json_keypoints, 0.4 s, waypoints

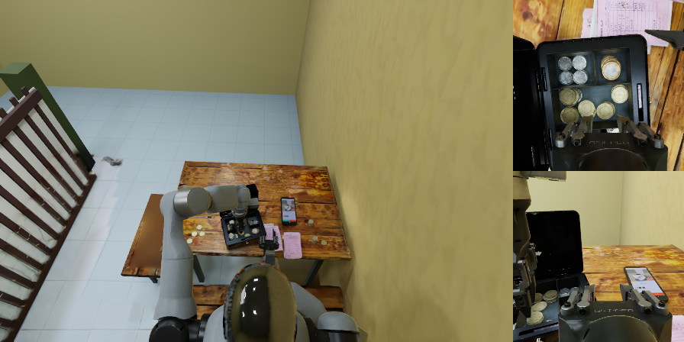R 501 -56 122, 95 -1 -30, -1 -100 0, 39. L 527 86 65, 1 0 -100, -98 -22 -1, 38. Camera -117 16 1252, 66 0 -75, 3 -100 3
{"right": {"points": [386.2, -54.7, 157.7, 501.2, -26.7, 122.0, 500.4, -86.1, 122.2]}, "left": {"points": [526.3, 86.4, 185.1, 498.7, 79.9, 64.9, 555.5, 92.5, 65.3]}}

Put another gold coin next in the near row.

{"right": {"points": [386.2, -54.7, 157.7, 501.2, -26.6, 122.0, 500.4, -86.2, 122.2]}, "left": {"points": [526.7, 83.3, 164.5, 498.9, 76.8, 44.3, 555.8, 89.6, 44.6]}}
